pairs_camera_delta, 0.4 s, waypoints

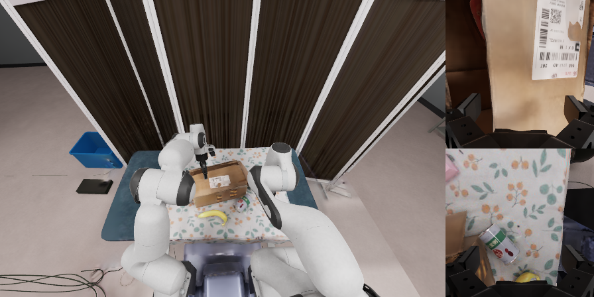R 226 214 906, 2 67 75, 4 75 -67, 85. L -113 169 1121, 12 94 31, 23 28 -93, 85. Camera 1141, -2 -66 -76

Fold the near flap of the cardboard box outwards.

L: position x=+7 y=+28 z=-4 rotation rx=+1.5 ry=+1.5 rz=+0.0
